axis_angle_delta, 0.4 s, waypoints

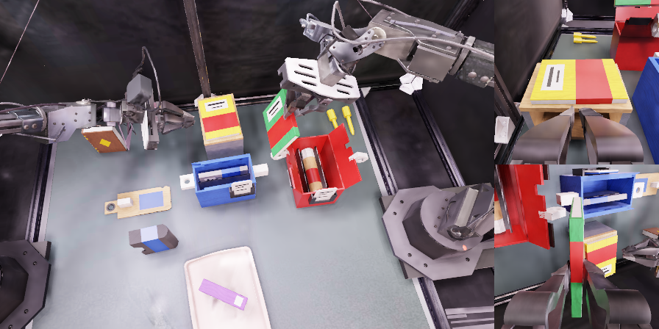R 215 -165 235, 11 44 -89, -1 90 44, 11. L 315 41 109, 8 -91 -40, -100 -9 0, 3. Camera -122 -38 732, 43 -6 -90, -14 -99 0

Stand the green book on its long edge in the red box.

right position: -3.2 -2.6 -0.8; rotation: -0.99 -0.10 -0.02 17.8; gripper: 0.0
left position: 0.0 0.0 0.0; rotation: -0.72 0.63 0.29 0.1; gripper: 0.2
